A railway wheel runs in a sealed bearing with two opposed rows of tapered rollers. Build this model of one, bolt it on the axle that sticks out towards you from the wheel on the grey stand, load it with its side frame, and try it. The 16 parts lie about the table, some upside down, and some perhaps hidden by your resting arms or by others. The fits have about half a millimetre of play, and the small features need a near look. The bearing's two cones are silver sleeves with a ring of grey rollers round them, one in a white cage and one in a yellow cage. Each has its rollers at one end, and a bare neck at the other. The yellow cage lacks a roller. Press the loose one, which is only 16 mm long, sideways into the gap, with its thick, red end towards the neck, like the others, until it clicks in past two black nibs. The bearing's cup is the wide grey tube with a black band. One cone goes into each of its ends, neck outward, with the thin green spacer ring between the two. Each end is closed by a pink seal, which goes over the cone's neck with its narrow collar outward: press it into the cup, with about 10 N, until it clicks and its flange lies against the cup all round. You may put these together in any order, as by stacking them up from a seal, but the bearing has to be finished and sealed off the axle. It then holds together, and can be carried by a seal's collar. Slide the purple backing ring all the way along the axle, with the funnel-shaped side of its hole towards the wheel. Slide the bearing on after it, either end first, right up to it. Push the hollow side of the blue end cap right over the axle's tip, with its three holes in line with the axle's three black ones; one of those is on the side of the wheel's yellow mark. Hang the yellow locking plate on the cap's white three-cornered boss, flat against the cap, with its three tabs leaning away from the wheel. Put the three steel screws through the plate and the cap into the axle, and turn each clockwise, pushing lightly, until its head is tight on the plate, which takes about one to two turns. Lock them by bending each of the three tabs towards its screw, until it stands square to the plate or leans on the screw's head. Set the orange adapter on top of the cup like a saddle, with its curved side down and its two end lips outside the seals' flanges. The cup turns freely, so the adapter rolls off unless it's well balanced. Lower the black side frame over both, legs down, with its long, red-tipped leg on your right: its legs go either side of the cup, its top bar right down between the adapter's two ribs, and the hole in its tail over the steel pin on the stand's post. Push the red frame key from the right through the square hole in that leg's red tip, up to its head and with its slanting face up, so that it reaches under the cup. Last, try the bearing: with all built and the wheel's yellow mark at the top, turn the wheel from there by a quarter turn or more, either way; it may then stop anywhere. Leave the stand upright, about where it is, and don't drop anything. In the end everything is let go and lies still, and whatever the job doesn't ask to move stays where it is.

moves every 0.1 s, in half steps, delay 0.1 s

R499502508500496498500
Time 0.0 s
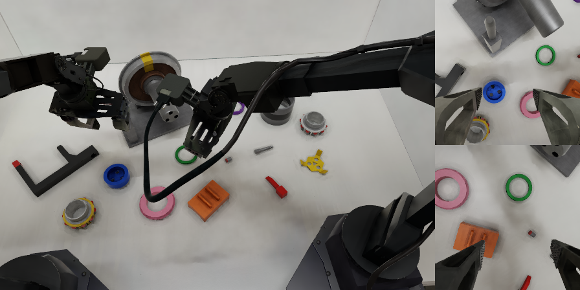C556 R493636346476594524544488589068 L443637353514597520402511517068

R498504516501492494500
R496504540504482488500
R491502561506476487500
R492506580504468484500
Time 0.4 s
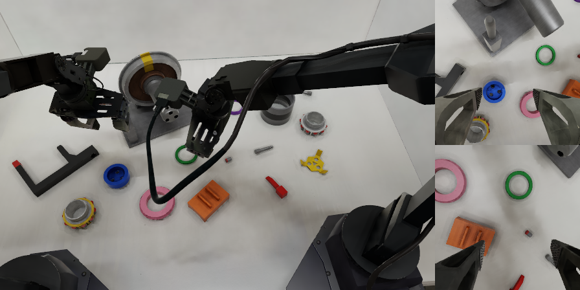C556 R493639350481596522532485593068 L443637353514597520402511517068

R495510588505464483500
R495502562503480490500
R497504560503478490500
R496508568502468488500
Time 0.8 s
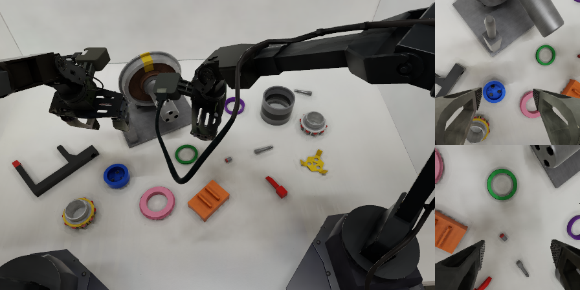C556 R493642360486597520515482597068 L443637353514597520402511517068

R499504559501478492500
R504504565501480492500
R505508572502470490500
R501504557501476492500
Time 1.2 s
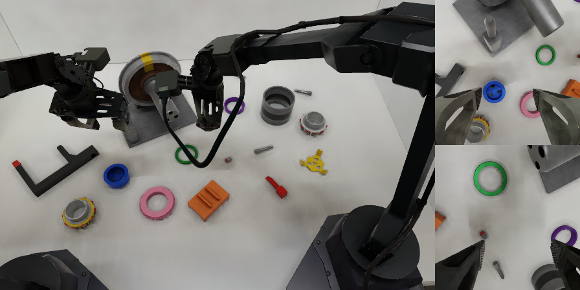C556 R494645370490598516496483598068 L443637353514597520402511517068

R511508560499478492500
R512512569499470492500
R508506556499476494500
R515508561499476494500
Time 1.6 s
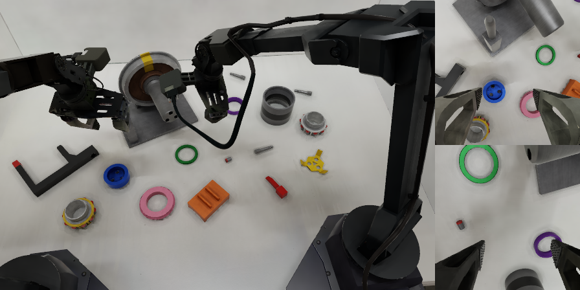C556 R496650379494599513477486596068 L443637353514597520402511517068

R516512567499470494500
R512510554499476496500
R521512560499476496500
R525514564497470495500
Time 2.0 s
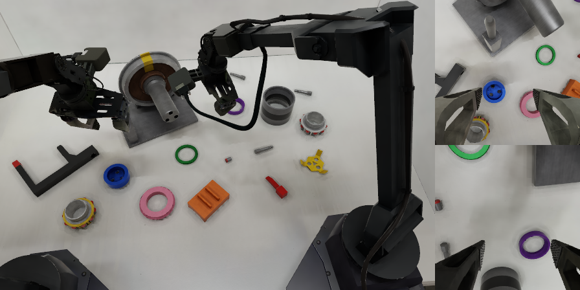C556 R500654388497600509460491591068 L443637353514597520402511517068

R518510551498476498500
R524510554496476497500
R524510554496472497500
R523512550496474499500
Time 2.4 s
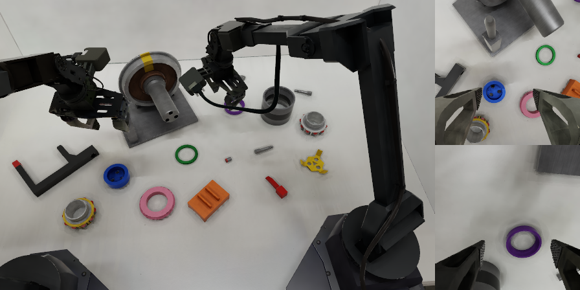C556 R504660396499600504444496583068 L443637353514597520402511517068

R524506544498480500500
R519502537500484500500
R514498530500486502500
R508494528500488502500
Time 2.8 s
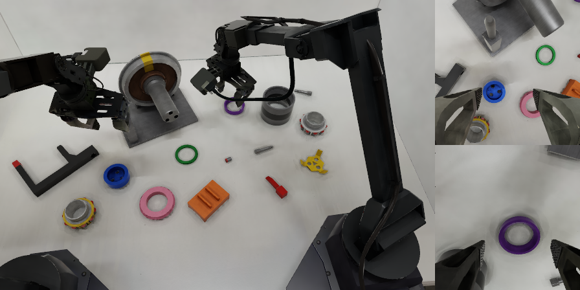C556 R508664401500600500434500575068 L443637353514597520402511517068

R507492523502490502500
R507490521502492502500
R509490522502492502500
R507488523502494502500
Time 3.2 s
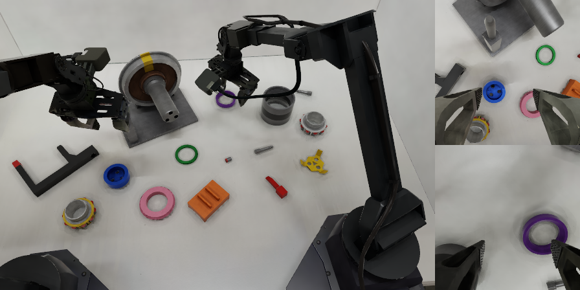C556 R510666403501600499429501570068 L443637353514597520402511517068

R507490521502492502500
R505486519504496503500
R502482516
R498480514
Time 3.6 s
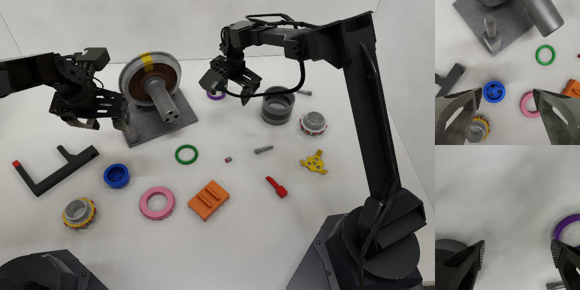C556 R511668405501600498427502568068 L443637353514597520402511517068

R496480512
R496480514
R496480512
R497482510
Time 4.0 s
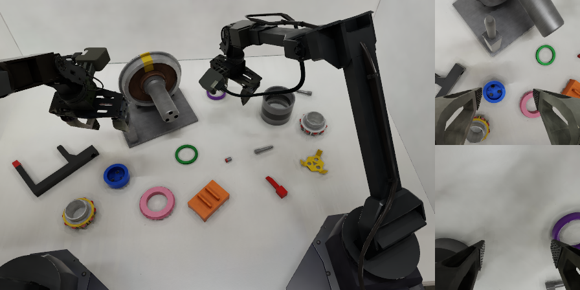C556 R511667405500600498427502568068 L443637353514597520402511517068

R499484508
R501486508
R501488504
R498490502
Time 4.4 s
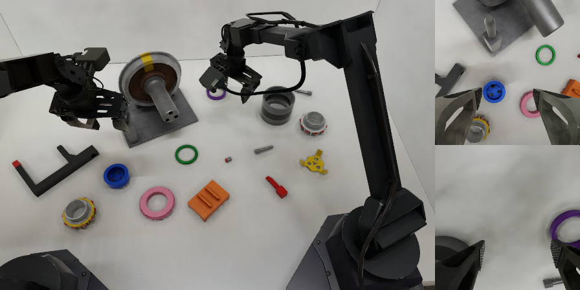C556 R511667406500600499427501568068 L443637353514597520402511517068

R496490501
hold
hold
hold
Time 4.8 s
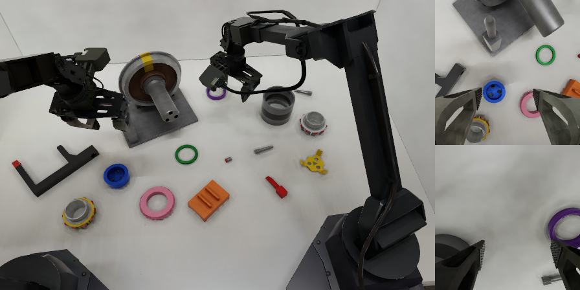C556 R511665406499600499427500568068 L443637353514597520402511517068

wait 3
R500500502500504500500
R498500502500510502500
R495500507501522504500
R491502509501532506500
R488504512503538507500
R490506515503542509500
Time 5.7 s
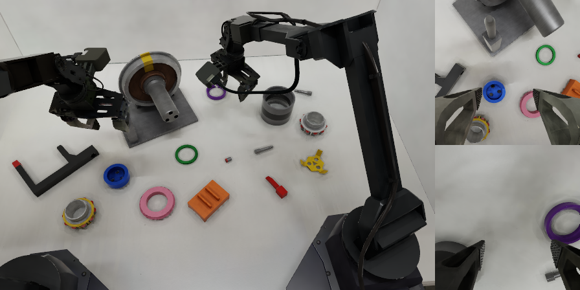C556 R510665408497600501440497580068 L443637353514597520402511517068

R488508514503544509500
R488510514501546508500
R488514512499546508500
R488516512498546510500
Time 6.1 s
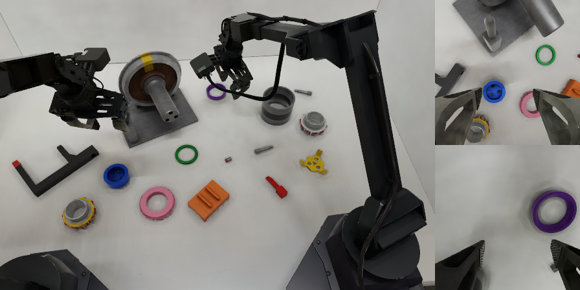C556 R508663410493600504461493592068 L443637353514597520402511517068

R488522510498544510500
R490522513498544510500
R490522513497544510500
R488522510497544510500
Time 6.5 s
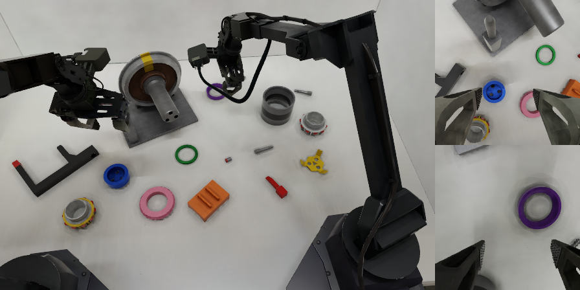C556 R505663412489599508489491599068 L443637353514597520402511517068

R490520513496546512500
R490522513496544512500
R490520513496544512500
R490520513494546511500
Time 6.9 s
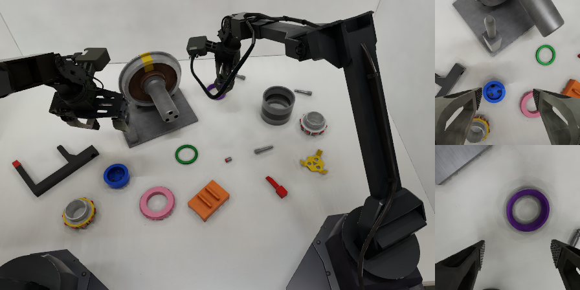C556 R503663415484598511517492598068 L443637353514597520402511517068

R490520513494544511500
R490520515494544511500
R493520509497528508500
R495522507497526508500
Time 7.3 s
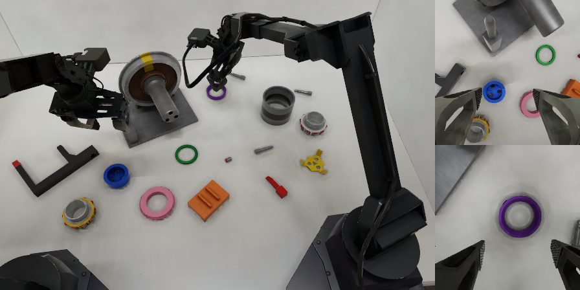C556 R501663417481597514543495590068 L443637353514597520402511517068

R493520507497530510500
R497522506495526507500
R499524504495518503500
R500522502496510501500
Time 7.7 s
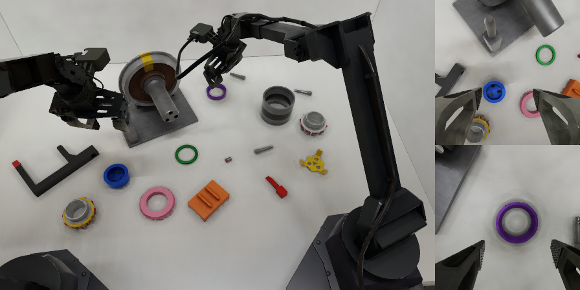C556 R500663418479596516556498583068 L443637353514597520402511517068

R500522500498506502500
R500520500
R502522498
R503522496
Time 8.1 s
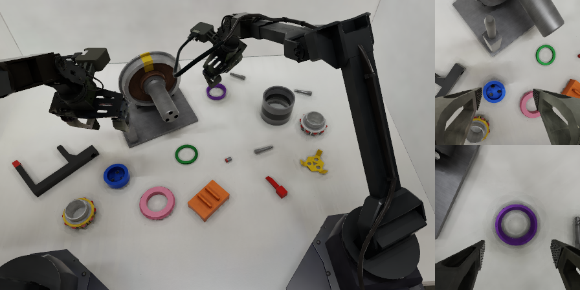C556 R500663419478596517558499581068 L443637353514597520402511517068

R503518496
R500512498
R500506498
R500504498
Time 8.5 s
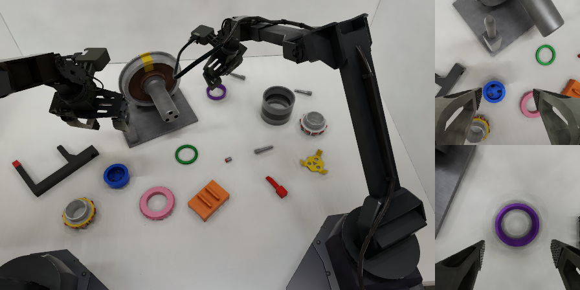C556 R500665419479596516559500581068 L443637353514597520402511517068

R500504498
R502504498
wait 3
R500512502498496498500
R497522504498494498500
R493520507500492498500
R494506511502494500500
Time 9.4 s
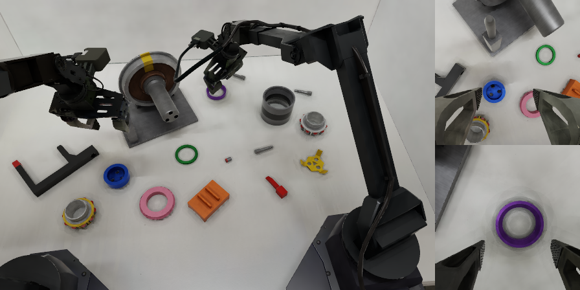C556 R501669418480597514558501581068 L443637353514597520402511517068

R494502511502494500500
R490504511
R490508511
R490506511
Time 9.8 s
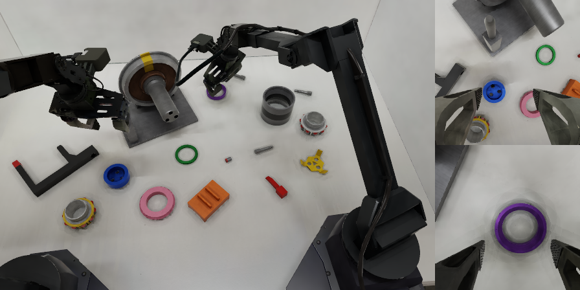C556 R500672418480597513557501582068 L443637353514597520402511517068

R490504511
R492498511504496501500
R492492511504496501500
R495490509
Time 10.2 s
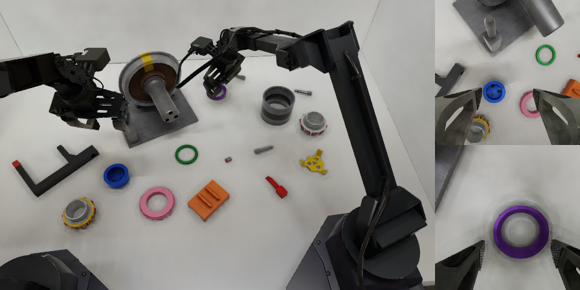C556 R500674419480597512557501582068 L443637353514597520402511517068

R497490510
R495492507
R493492507
R495492507
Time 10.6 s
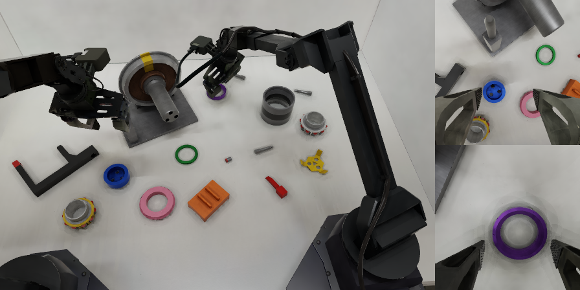C556 R500673419480597513556501583068 L443637353514597520402511517068

R497496504
R498496502
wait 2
R500504500
R496506499
R496512501
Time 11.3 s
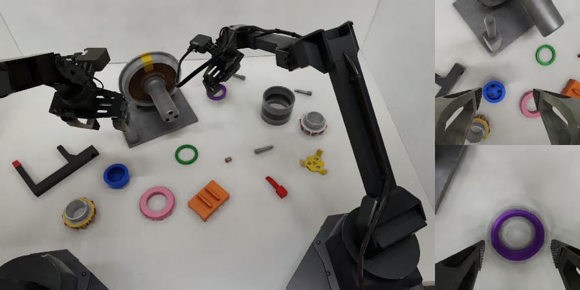C556 R499673420479597513555500583068 L443637353514597520402511517068

R495514503
R494512501
R496512501
R492514501
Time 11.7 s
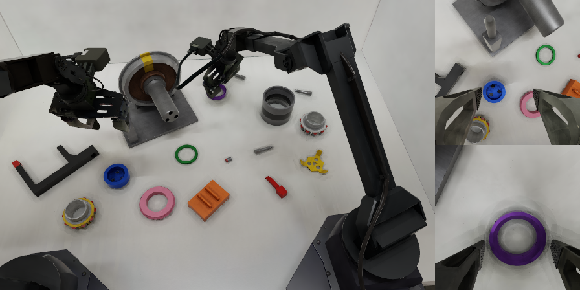C556 R499676420480597513555500583068 L443637353514597520402511517068

R492512501
R494510501
R493506503
R494502501
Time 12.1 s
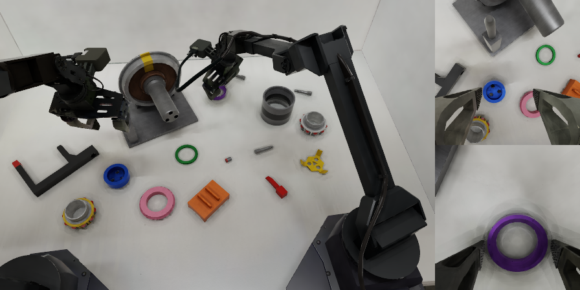C556 R499677421480597513556500583068 L443637353514597520402511517068

R494502499
R494500497
R494500497
R494498499
R496500497
R496500497
R496500497
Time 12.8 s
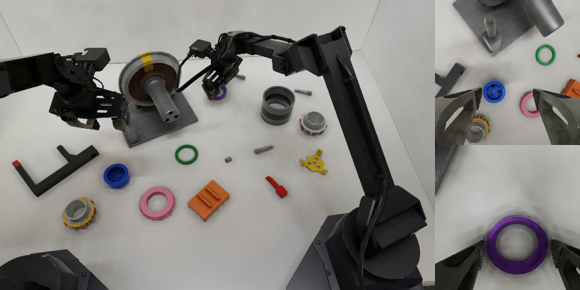C556 R499678421479597514555500583068 L443637353514597520402511517068

R496500497
hold
hold
hold
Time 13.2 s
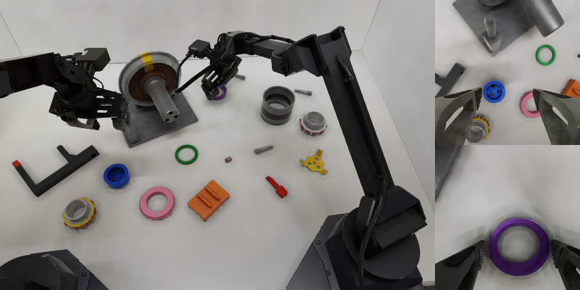C556 R498678421479597514555500583068 L443637353514597520402511517068

hold
R502500500500500500460
R500500500500500500460
R502500498500502500460
R502500498500500500460
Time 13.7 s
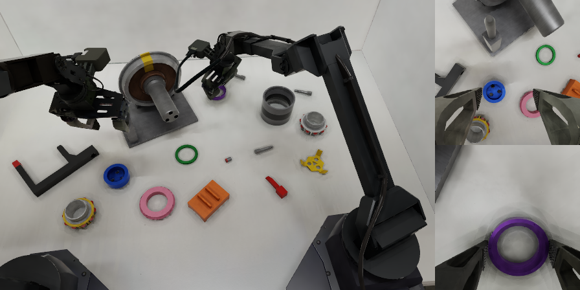C556 R498678421479597514555500583062 L443637353514597520402511517068

R502500500500500500460
R500482498
R502462498
R500448498
R499434506
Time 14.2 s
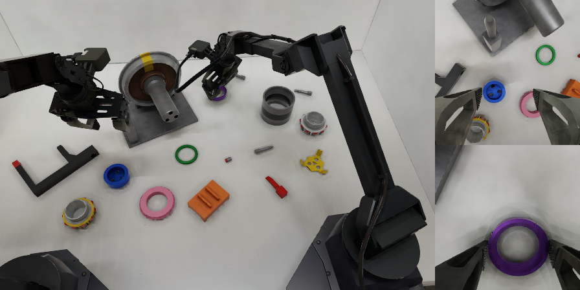C556 R499676420480597512555501584062 L443637353514597520402511517068

R499446508
R499462506
R497472508
R497476506
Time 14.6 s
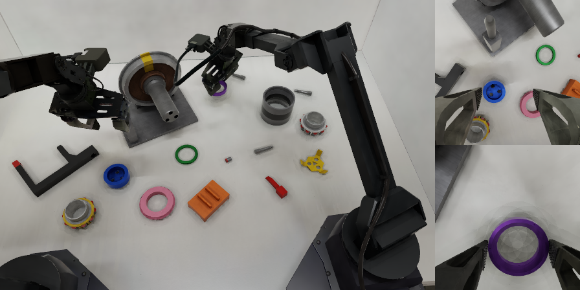C556 R499672420480597512555501584062 L443637353514597520402511517068

R497476506
R497476506
R497480506
R499490504
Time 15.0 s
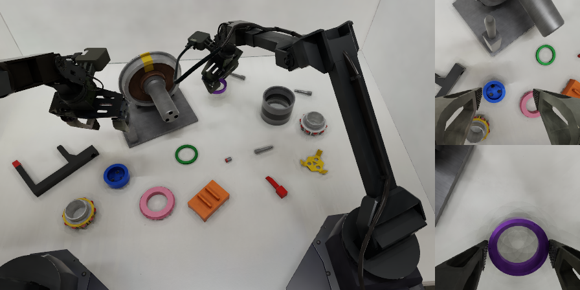C556 R498670420479597514555500583062 L443637353514597520402511517068

R500496502
hold
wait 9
R498500490496500501490 L495496507504500503460
R498502475491498505490 L490492515510498503460
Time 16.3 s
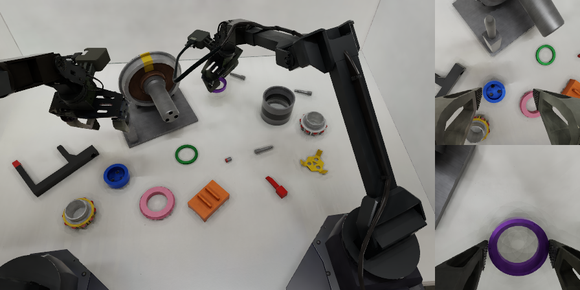C556 R498669420479597513555500583061 L443637353514597520402511517061

R491500450482496509490 L480482535519496507470
R491502426474494514490 L472472548527494510488
R495504439478494511490 L476472539523496508500
R495502437478494513490 L475466543527496508500
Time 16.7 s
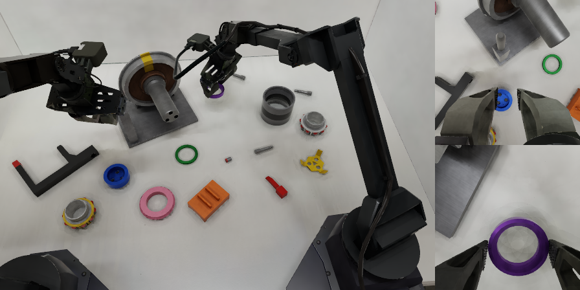C556 R496668412473596504553512584061 L440635358510595529401505516025

R495498426473494516490 L472460550531496509500
R495496426473496516490 L472460550531496509500
R495492424473496518490 L472462548531496507500
R494488420473496520490 L474464551535496507500
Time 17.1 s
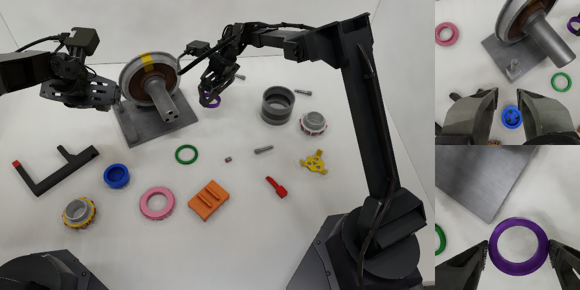C556 R493667400465593489548528583061 L436630366505590544401498515024

R495490426475496518490 L477468545531496507500
R495484426475498520490 L483472544532498505500
R493480424472498524490 L487474543536500501500
R496480431474498522490 L490480537532502501500
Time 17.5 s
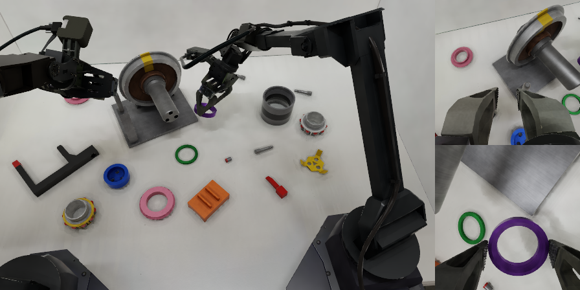C556 R491663388454585476542545579061 L433626374501580560401492513024

R496478433476500525490 L499480534533504499500
R493472428476502527490 L507480531533508497500
R495474437478502523490 L508484528529508496500
R495470439478502525490 L517486521526512492500
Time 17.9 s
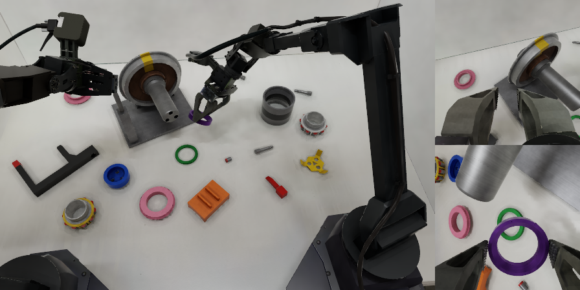C556 R488655375441573465533561572061 L434622380505565576402490515024

R494464434477502529490 L520486515526512492500
R499478455483502522490 L521488511519514493500
R501488468485504516490 L517492507513514496500
R500476462485506522490 L528492500515518492500
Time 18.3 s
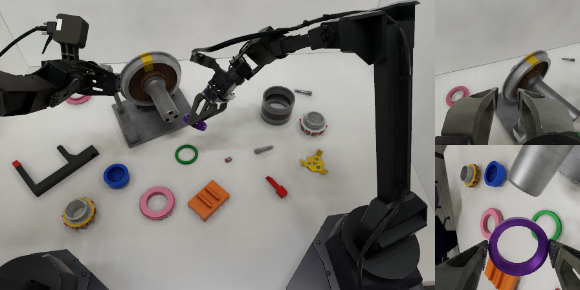C556 R486650367432562460525570566061 L437620382512555583402493519024

R498460447481508530490 L543490496520524487500
R501466456484506526490 L537490498516520486500
R500462458484510528490 L542490488515522484500
R499454453481514533490 L551490482515526480500
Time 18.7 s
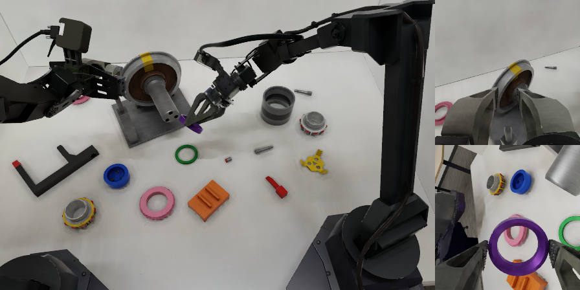C556 R484641359421546459515579560061 L445618382528544585405498532024

R503466468486512526490 L541492484510520485500
R505464470486514528490 L544492476509522483500
R505454466487518534490 L554494466508528477500
R509444467486522538490 L564492453506534473500
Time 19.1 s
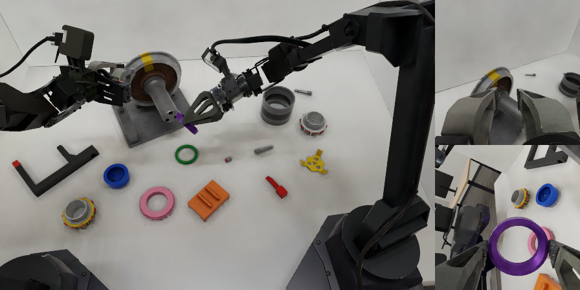C556 R483633354413531462506584554061 L453616378543535583411505545024

R512442472488526539490 L563492445502534472500
R512468486490520525490 L538496463501522482500
R515476492491520521490 L537500459498524484500
R517476493492522523490 L542500450497528477500
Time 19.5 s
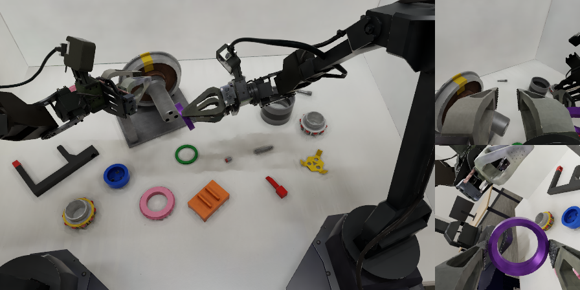C556 R483622350404512473496586551061 L463615371562526574422516560024

R517486494493518517490 L530500460498520484500
R515496496494512511490 L531506454497522481500
R514502500495512507490 L537516443493528477500
R512506500495508505490 L540518433492532471500
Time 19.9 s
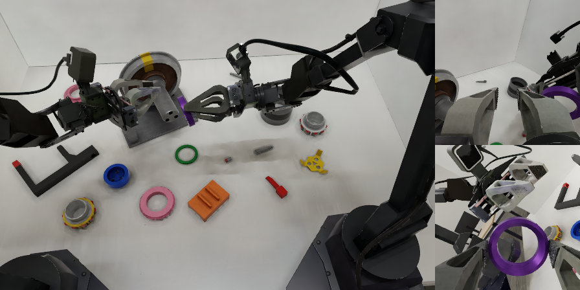C556 R485617349402502481492586551061 L470615363575519563434525571024

R510512500493504503490 L535518432495530469500
R508516501494502501490 L521512455495520479500
R508518499494502501490 L513506457497516479500
R508518499 L511504457495516479500
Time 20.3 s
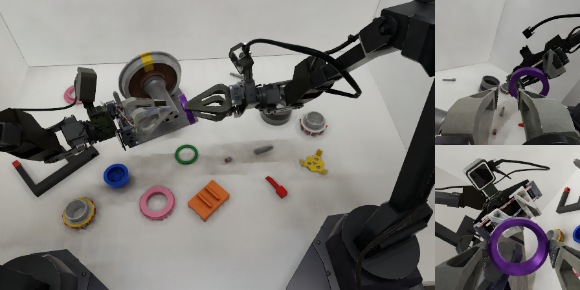C556 R485616349401500483492586551061 L476618352588507548453538580024

R508520501 L508502459495514477500
R506520501 L506502471496510485500
R504514501 L502500474498508488500
R500508498 L502498476498506488500
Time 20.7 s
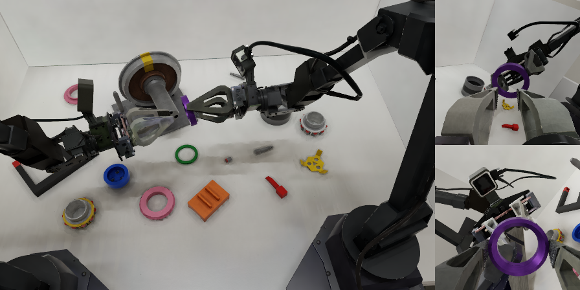C556 R486618349401500484492587549061 L478618346591499540464544582024

L500500476498506488500
L499500478498504488500
L499498482498504490500
L498500486497502491500
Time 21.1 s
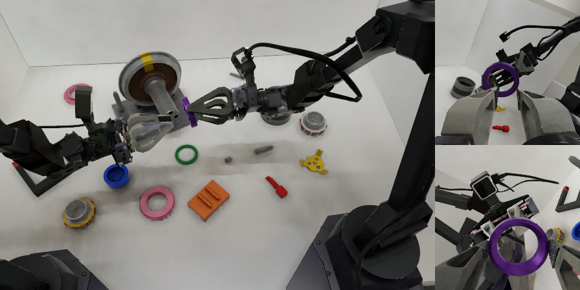C556 R486618349401500484492587549061 L478617343593494537470547583024

L498498486497502491500
L496500483497504491500
L496500487499502494500
L497500491
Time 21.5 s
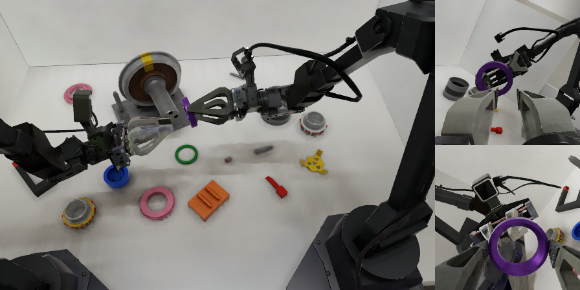C556 R486618349401500484492587549061 L479617341593490535474550583024

L497500495
L497500495
L497502495
L499502496
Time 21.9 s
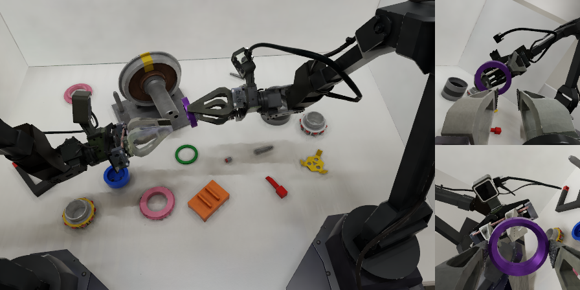C556 R486618349401500484492587549061 L479617340593489535475550583024

hold
hold
hold
hold
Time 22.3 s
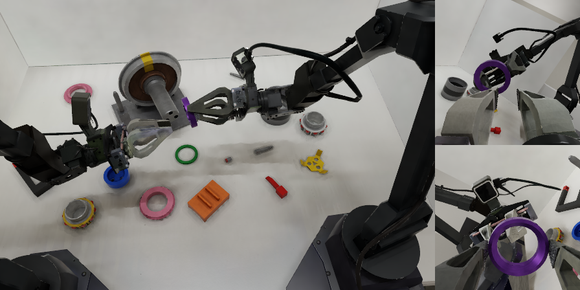C556 R486618349401500484492587549061 L478617340593489535475550583024

hold
L505498505
L511498506
L525496510
L536494514
L528492512
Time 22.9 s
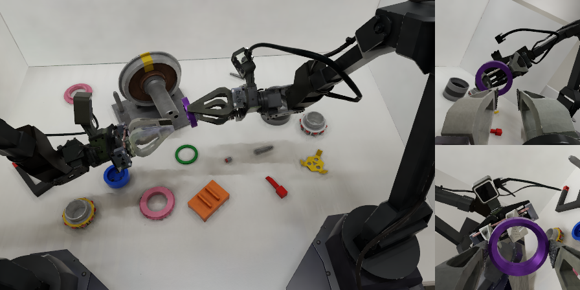C556 R486618349401500484492587549061 L480617341592489537474551582024

L528490514502504498500
L526490516
L530492515
L523494510
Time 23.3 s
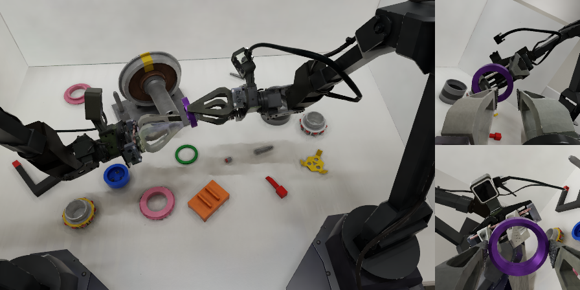C556 R486618349401500484492587549061 L484616343593488536474551582024

L519494509
L519492511
L521492511
L521494511
